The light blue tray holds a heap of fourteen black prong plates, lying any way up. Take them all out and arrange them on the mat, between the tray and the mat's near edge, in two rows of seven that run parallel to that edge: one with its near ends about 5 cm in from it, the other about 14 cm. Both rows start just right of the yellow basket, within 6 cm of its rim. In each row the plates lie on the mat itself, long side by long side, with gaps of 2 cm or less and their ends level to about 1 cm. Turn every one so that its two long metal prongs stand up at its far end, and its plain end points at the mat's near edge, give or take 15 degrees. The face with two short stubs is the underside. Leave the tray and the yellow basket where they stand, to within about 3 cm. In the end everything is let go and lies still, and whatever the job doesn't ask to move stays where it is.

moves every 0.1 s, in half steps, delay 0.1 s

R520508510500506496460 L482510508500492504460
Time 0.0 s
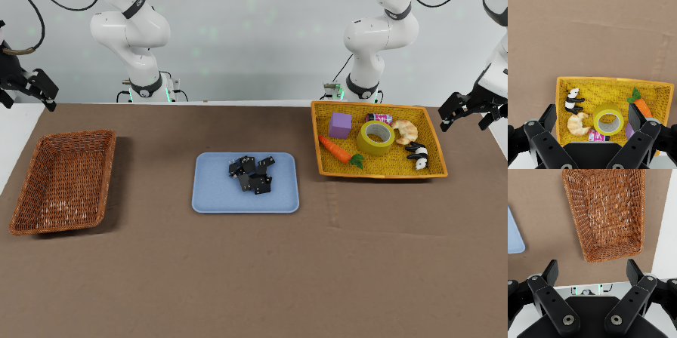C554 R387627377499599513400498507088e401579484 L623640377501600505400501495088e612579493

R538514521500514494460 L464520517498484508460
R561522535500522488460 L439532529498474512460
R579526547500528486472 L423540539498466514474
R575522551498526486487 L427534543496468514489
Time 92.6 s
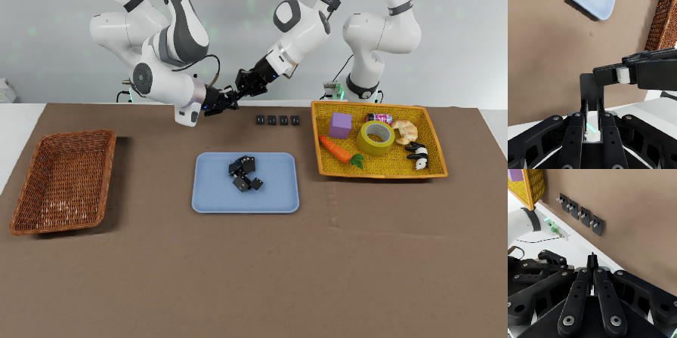C554 R491686444559567545429570490002e412578507 L489685453428568487437427472015e602581527

R496502500500500500540
R500498500500500500533 L498506504
R502496500500500498521 L498514506
R504494500500500498509 L500518506
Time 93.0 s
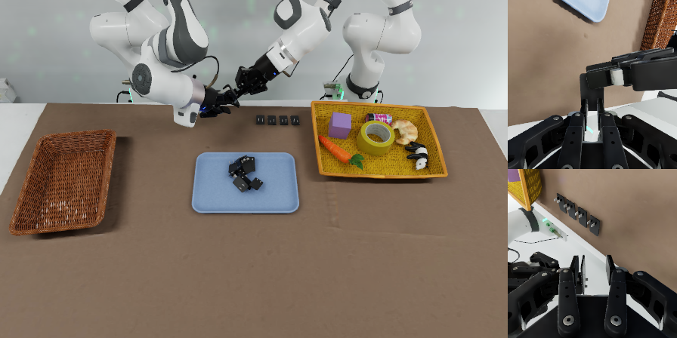C554 R490687444559567545428569490039e411578507 L488683452427567485438426474015e603581529

R504494500 L500520504
R504494500 L500518502
R504494500 L500516502
R504494500 L498512500
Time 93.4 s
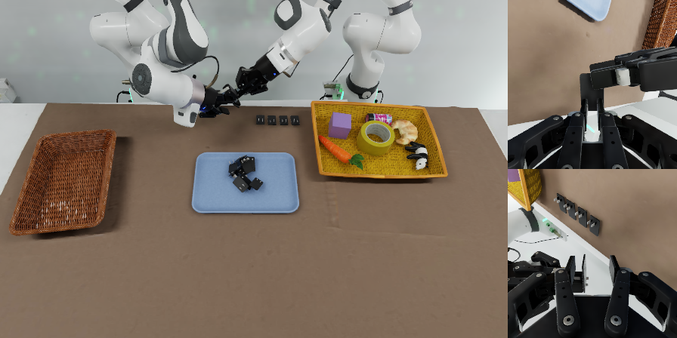C554 R490687444559567545428569490047e411578507 L489684453427567486438427473015e603581529

R504494500 L496510498
R504494500 L496506498
R504494500 L496502496
R498488496 L504488496494502500490
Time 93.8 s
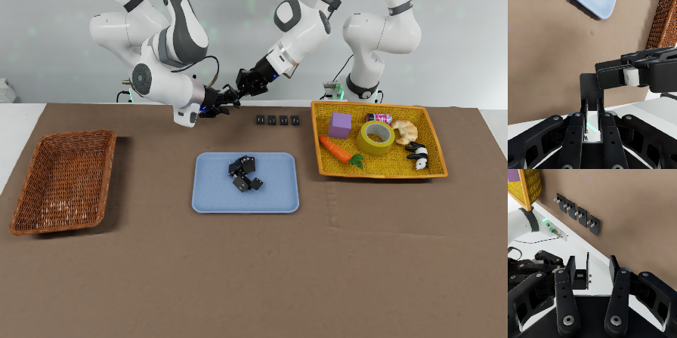C554 R490687444559567545428569490047e411578507 L489685453428568487437428472015e602581528

R492482492 L514476498490506498490
R486478490 L518474498480516492490
R480474490 L520472498472522490490
R478474488502500502500 L522472504466528487490
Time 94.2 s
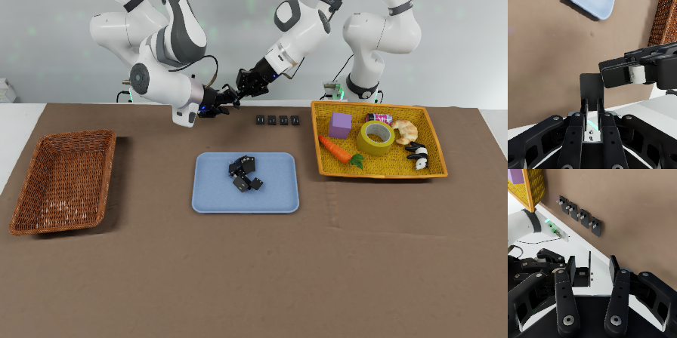C554 R489685442560567545429570491047e411578507 L490685453429570488433429478015e602581527

R474476488502498506500 L522474508462534485490
R474478486502500510500 L526478508460536483490
R474478484504502512500 L530482509460538483490
R478478480506504514500 L532486509462540481490
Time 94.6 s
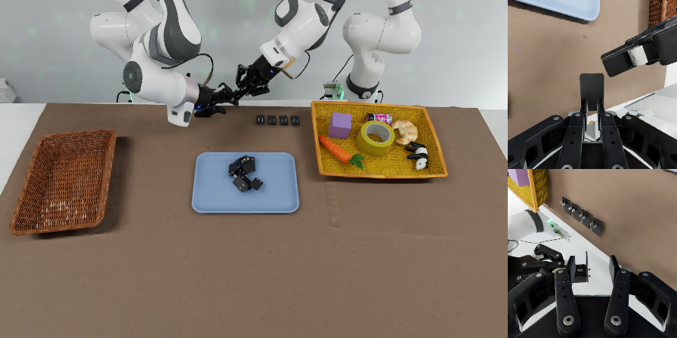C554 R487682440560567544429570491047e411578508 L490684452433573488426433501015e603581529

R478478478508504516500 L534488509462540481490
R484482472510506518500 L534490507462540481490
R491488464512508520500 L534492503462540483490
R495492458512508522500 L534494503462542481490
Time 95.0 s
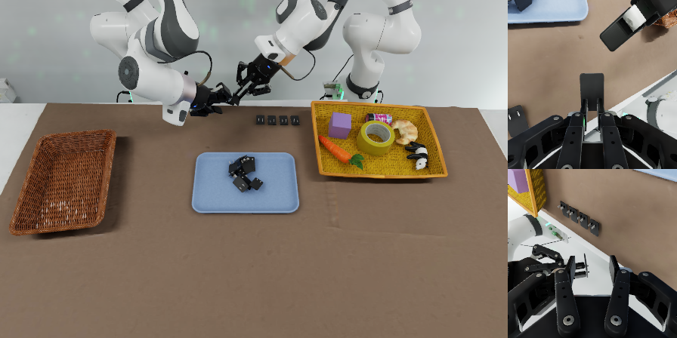C554 R485679436558569544425566493047e411578507 L492684453437577488423441524015e604582532

R499498454514508522500 L532496501464542481490
R505504452516508522500 L530498501464542481490
R509510450516508522500 L530498499464542481490
R513512448516508522500 L530500497466542481490
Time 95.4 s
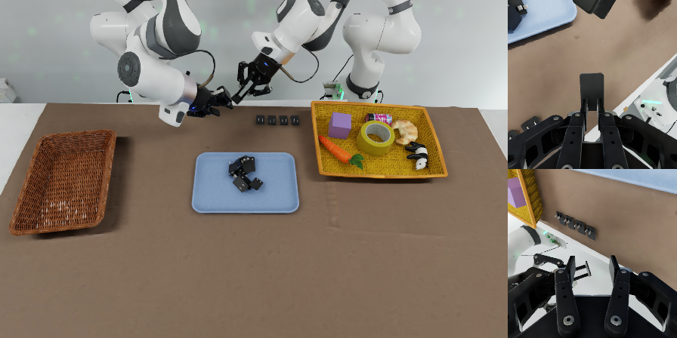C554 R484677430553573542419559499047e411577505 L493685454442580489426453549015e604582533

R515514448516508522500 L530500497466544479490
R515514446514508520500 L528502496466544479490
R517514446514510520500 L526502496468544479490
R517516446512510522500 L524502496468544479490
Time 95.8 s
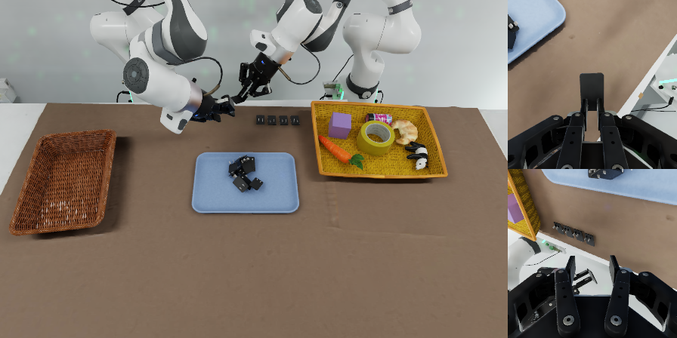C554 R485677424548576544414551506047e412578496 L495687454447584489436469570015e604582533

R519518446512510522500 L524502496470544479490
R519518446512510522500 L522504496470546479490
R521520444512510522500 L520504496472546482490
R521522444510510522500 L518504496472546482490
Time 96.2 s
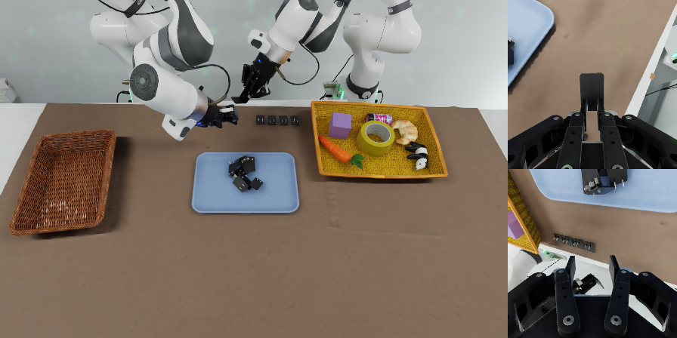C554 R487677416543579544410542513047e412579488 L497689454453588489454487588015e603582533

R523524446510510522500 L516504496474546482490
R525524448510510522500 L514506496474548480490
R527524450510510522500 L512506496476548480490
R529524451510510522500 L510506496478548480490
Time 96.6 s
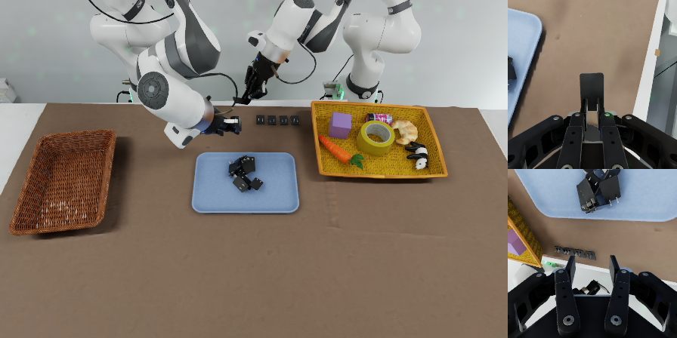C554 R489679409538582543407533520047e413581479 L499690454459590488476502597015e603582533

R531526453510510522500 L506506496480550482490
R531526453510512522500 L502506496482550482490
R531528453510512522500 L500508496482550482490
R529530452510512522500 L500510496484550482490
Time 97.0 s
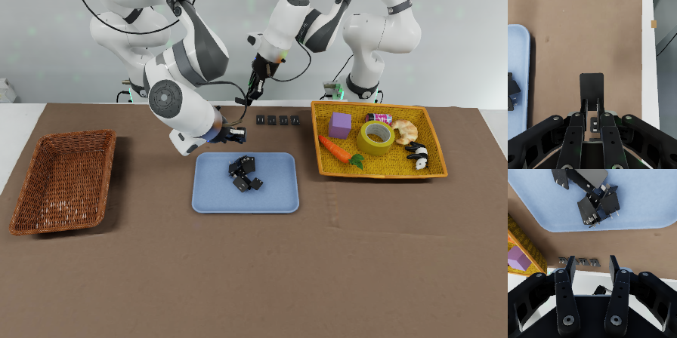C554 R491680402533584543406523526047e414584472 L500692454465593487501514599015e602582532

R529530452508510522500 L500510496484550482490
R527532452508510522500 L500510496486552482490
R527534452508512524500 L498510496488552482490
R527536450508512524500 L498510496488552482490
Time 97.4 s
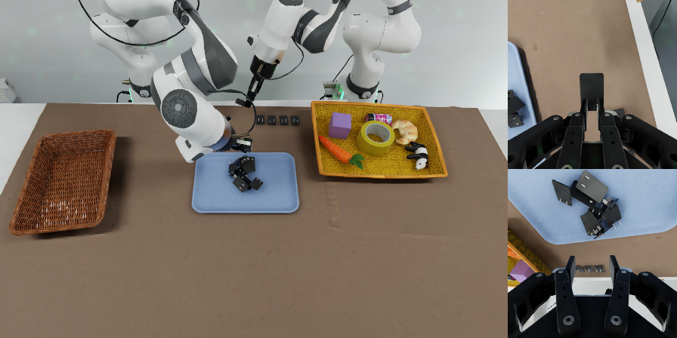C554 R494681396528586543406515532047e415589464 L501694454471595487527521594015e601582529

R529538451506512524500 L498510496488552482490
R529540451506512524500 L498510498490552482490
R531542453506512524500 L498508498490552480490
R529542452504514524500 L498508498492552480490
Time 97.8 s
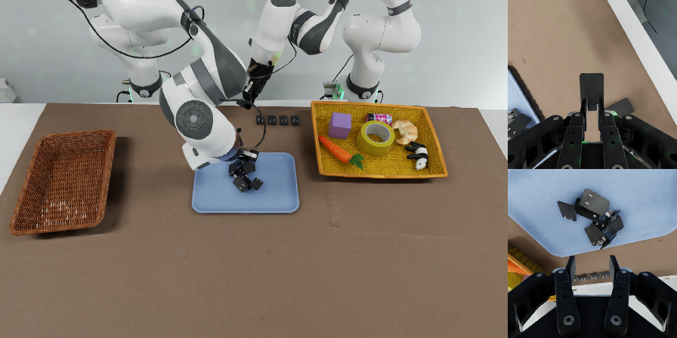C554 R497684390523587543408505538047e418594457 L501696453477597487552523582015e600581526

R529544452504514524500 L498508496492552482490
R529548456504514524500 L498508496494552482490
R529550460504512524500 L498510496494552482490
R529554462502512524500 L498510498496552482490
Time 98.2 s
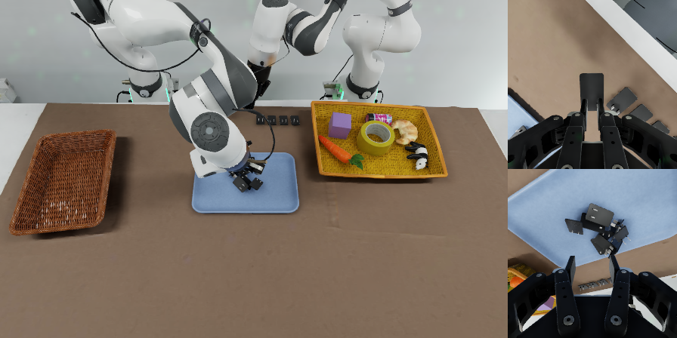C554 R500687384518589543410497544047e422600451 L502697453483598488574520565015e599580522

R529556464502512524500 L496510498496552482490
R527556468502512522500 L498510498496554482490
R524556472502512522500 L498510498498554482490
R520556482500510518500 L498510498498554482490
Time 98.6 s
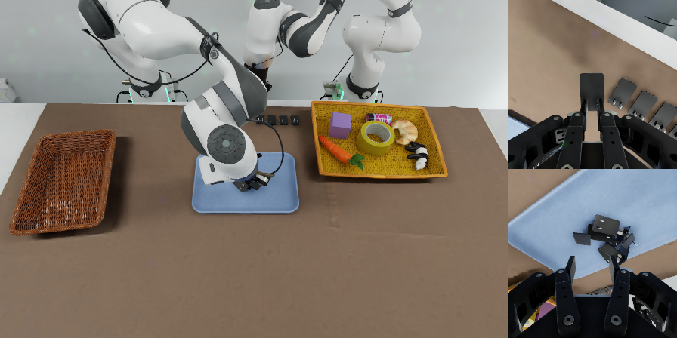C554 R502691380513590543414489549047e426606446 L502700453489599488589515542015e597580517

R518554490500508518500 L498510498500552482490
R514554498500506516500 L496510498500552482490
R512552500500506516500 L496508498502550482490
R510544500498504514500 L496514498502542484490
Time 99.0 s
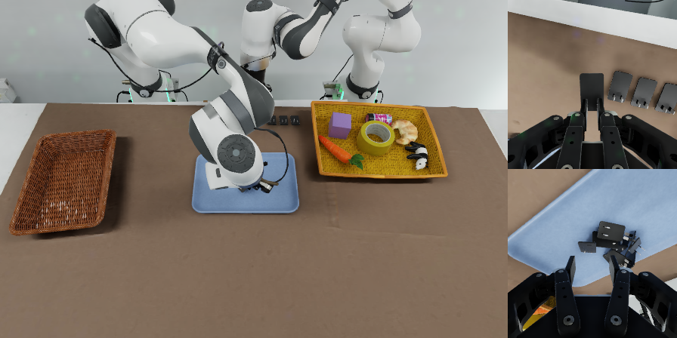C554 R504695379510590543416485552047e429610444 L502701453496599489598506517015e596579512

R508538498498504510500 L496520498502534488490
R508532496498502510500 L496516498502522492490
R508530494498502508500 L498510498504514496490
R508530496498502508500 L498502496502508498490
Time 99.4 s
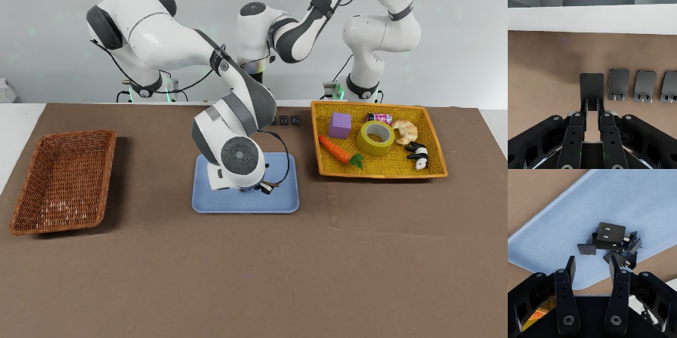C554 R504697379509590543417483553047e430610444 L502704453499599489600501502015e595579506

R508530496498502508500 L498498496
R510536500498502506500 L498496496
R510538504 L498496496
R508536506 L500508496
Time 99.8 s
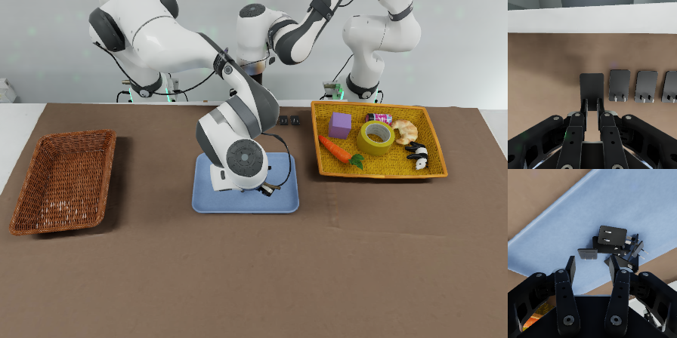C554 R505700380507590543418481554047e431612443 L502705453499600490600501500015e595580505

R502530508 L502520498
R498526510 L500528500
R496518510 L498524502
R494514510 L496524502
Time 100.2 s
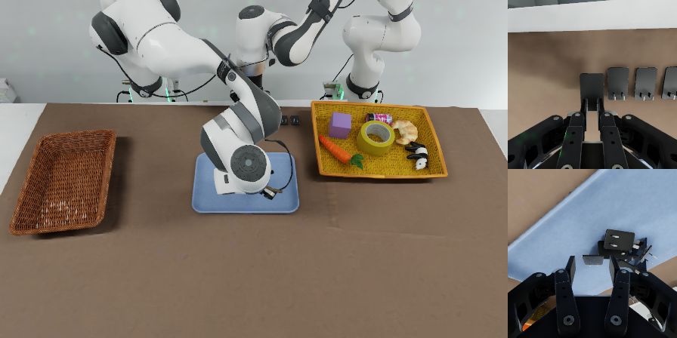C554 R506704380507590543418480554047e432613443 L502706453501599489600499498015e594580504

R494514510 L496522502
R496516512 L496522502
R496516512 L496524504
R496516514 L496526504
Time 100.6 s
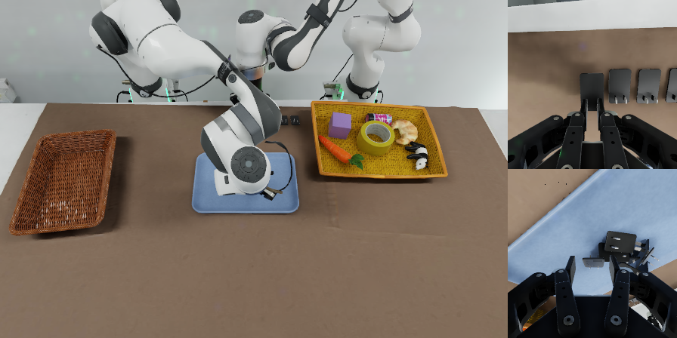C554 R506706381507590543418480554047e432613443 L502709452501599490600499497015e594580499

R494514512 L498522504
R494510510 L498516504
R494506508 L498510504
R494504508 L500506504
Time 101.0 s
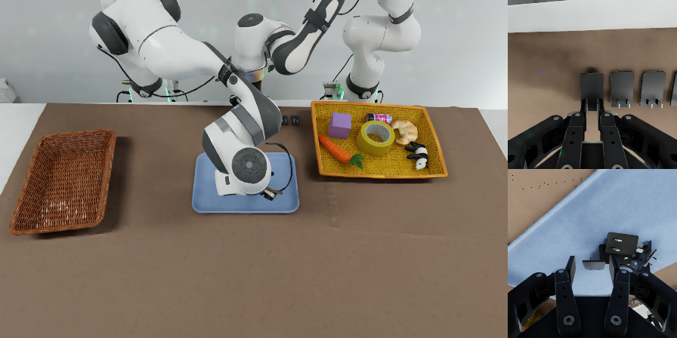C554 R507708381506590543418480554047e432613443 L502711452501600490600499497015e593580496

R494502508 L500506504
R494502508 L500504504
R492502508 L500506502
R492498508 L502506502
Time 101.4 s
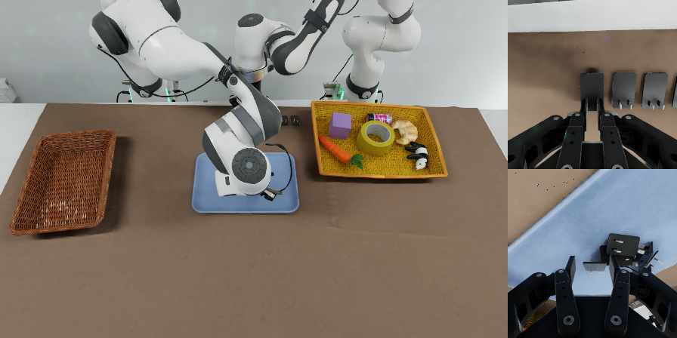C554 R507708381507590542418481554047e432613443 L501711453500600491600500498015e593581496

R492494506 L504504502
R494490504 L502504502
R496492502
R498496500
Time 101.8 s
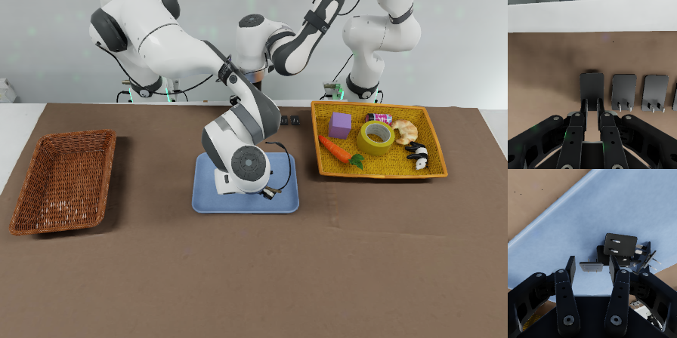C554 R506708382506591542418481554047e431612444 L502712453500600490600500499015e593581496

hold
R500504498
R502504498
hold
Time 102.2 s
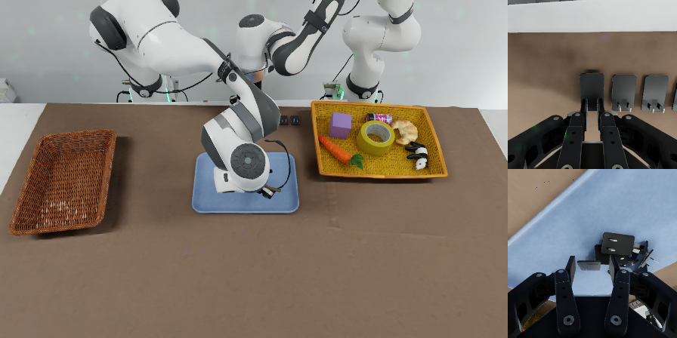C554 R505708382506591541418480554047e431611444 L502712453500599490600500499015e593581496

hold
R504502498
R504502498
R504502498
R504502498
R504502500502498498460 L500498500500500500526
R504502500502498498460 L500498500500500500526
R504502500500498498460 L500498500500500500526
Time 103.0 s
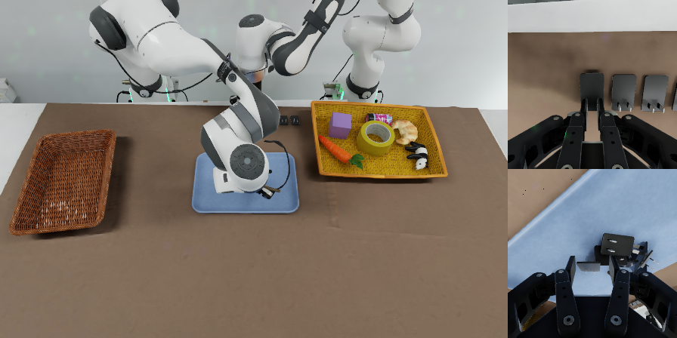C554 R505708382506591542418480555040e431611444 L502712453500599490600500499020e593581496

R504500498500498498468 L500498500500500500516
R504500498500498500471
R504500498500500500471
R504500498500500500471
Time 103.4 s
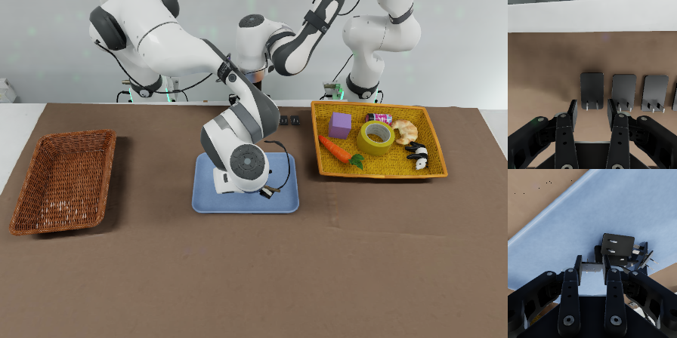C554 R505708382506591542418481554030e431611444 L502712453500599490600500499041e593581496

hold
hold
hold
hold
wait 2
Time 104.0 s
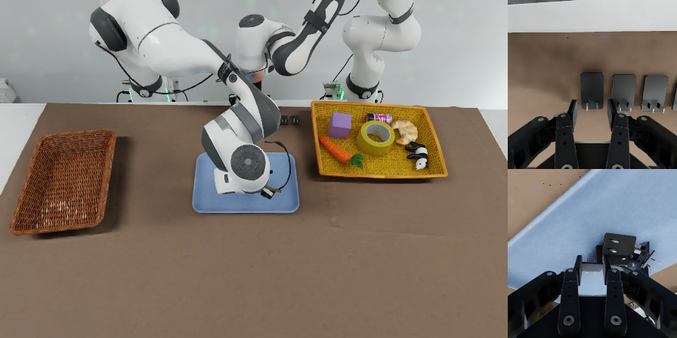C554 R506708382506591542418481554030e431611444 L502712453500599490600500499041e593581496

hold
R498484498 L500476502
R498468494 L500454502
R496456494502498498490 L502440502500496502500
R494448496502496494490 L508432498498492502500
R494448502504492488490 L514440498500480508500
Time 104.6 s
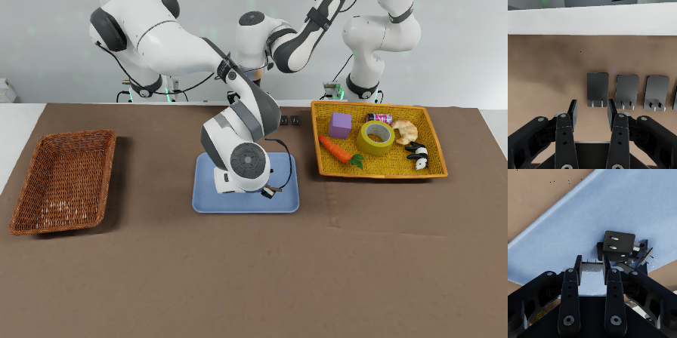C554 R506706381507591541418482554030e431611444 L500709454498600493600502501041e594580498

R494448508504490482490 L516452498504472514500
R492446520506488476490 L518462496508464518500
R489444532506486472490 L524472496510462520500
R485446546505484470490 L524476496512460522500
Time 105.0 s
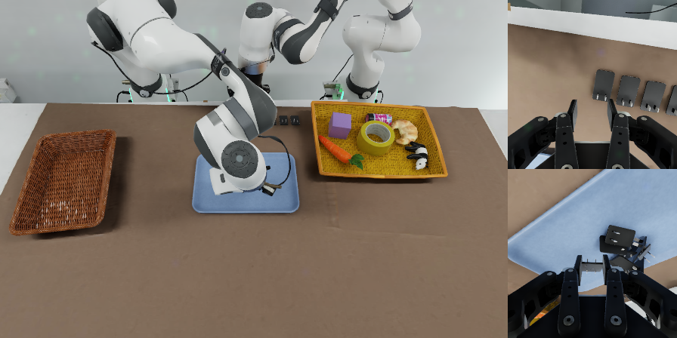C554 R507700379512590542415488550030e429611443 L499702454491600497598509515041e596579508

R481452556505482468490 L522476496512460522500
R479458564503484468490 L522476496514460520500
R481464564501484468490 L522476496516460520500
R479470566497486468490 L522476496518460520500
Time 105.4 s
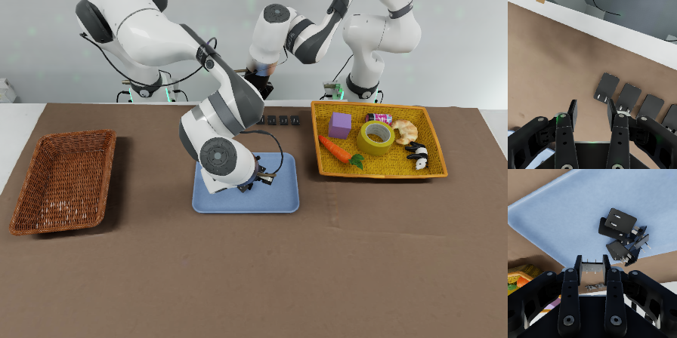C554 R507693382523585547409501542029e424606445 L500698454480598503591518538041e598579513

R479474568497486468490 L522476496518460520500
R479478568495488468490 L524476498520460520500
R477480570495488468490 L524476500522462518500
R477480568493490468490 L524476502524462518500
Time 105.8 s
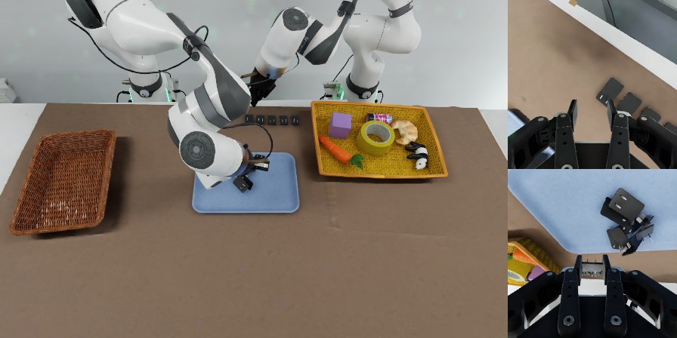C554 R506689389535579550408520533029e419599450 L500695452466594509576521561041e601579515

R477482568493490468490 L524476504526462516500
R475482568491492468490 L524476506530464517500
R475484568491492468490 L524476506532462517500
R475486566489492468490 L522476506534462515500
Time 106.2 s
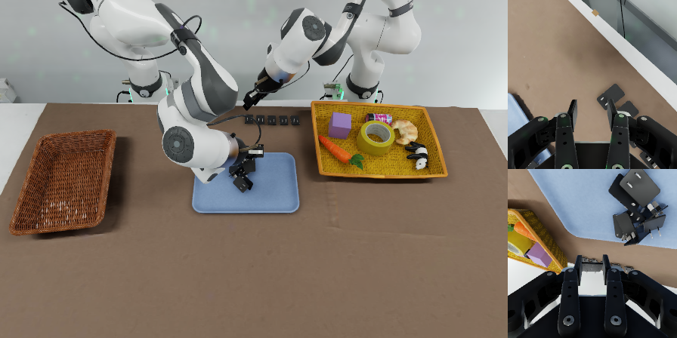C554 R506686397546572552411538526029e415594456 L502692451455588515560518578041e603579517

R475488566489494468490 L522476508534462515500
R475488564489494468490 L520474508536464515500
R475490564487496470490 L520474510538464513500
R475490564487496470490 L520474508540466513500
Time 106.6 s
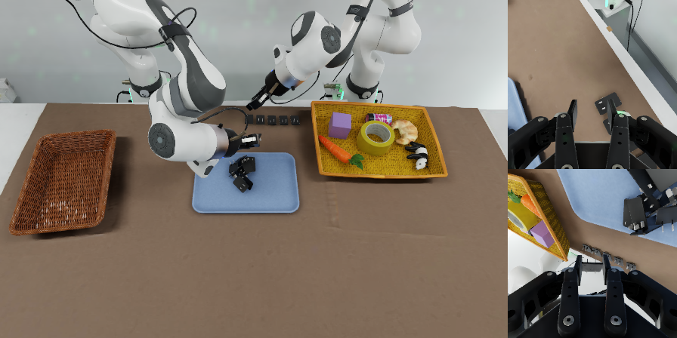C554 R505683404556564553419555519029e412589462 L503690449445581520543507590041e604579517

R477490564485498470490 L520474508540466513500
R477492564485498470490 L520474508542466513500
R475492562483500470490 L520474506542468513500
R475492562483500470490 L520474506544470513500
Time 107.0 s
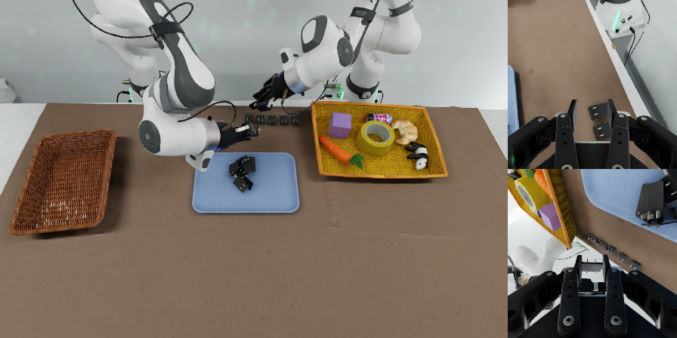C554 R505681411565555553430570513029e411586467 L505687449436572526527490596041e606578515

R473492562483500470490 L520474504544470511500
R473490564483500470490 L520476502546470511500
R473488566485502470490 L518478500546472511500
R473486566485502470490 L518478498548474511500
